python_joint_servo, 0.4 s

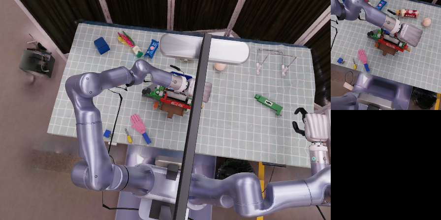R joints 18 -52 -20 -83 -80 101 21, 325 -473 272, 41 56 -72, 83 9 54, 31, tips -29 94 112, -47 118 137, -41 79 80, -55 82 68, -71 77 58. L joints -91 -66 -11 -78 -36 -37 138, 366 -71 240, -7 3 -100, -14 -99 -2, 7, tips 7 103 113, 29 107 143, 33 77 94, 46 80 80, 63 78 73. Camera 20 15 1177, 28 4 -96, 14 -99 0
right.servo_j([0.312, -0.904, -0.343, -1.454, -1.395, 1.765, 0.368])
right.gripper.move(0.031)
right.move_thumb(-0.029, 0.094, 0.112)
right.move_index(-0.047, 0.118, 0.137)
right.move_middle(-0.041, 0.079, 0.080)
right.move_ring(-0.055, 0.082, 0.068)
right.move_little(-0.071, 0.077, 0.058)
left.servo_j([-1.586, -1.160, -0.186, -1.353, -0.636, -0.646, 2.403])
left.gripper.move(0.007)
left.move_thumb(0.007, 0.103, 0.113)
left.move_index(0.029, 0.107, 0.143)
left.move_middle(0.033, 0.077, 0.094)
left.move_ring(0.046, 0.080, 0.080)
left.move_little(0.063, 0.078, 0.073)

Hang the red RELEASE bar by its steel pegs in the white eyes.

right.gripper.move(0.036)
left.servo_j([-1.577, -1.152, -0.185, -1.353, -0.634, -0.661, 2.406])
left.gripper.move(0.000)
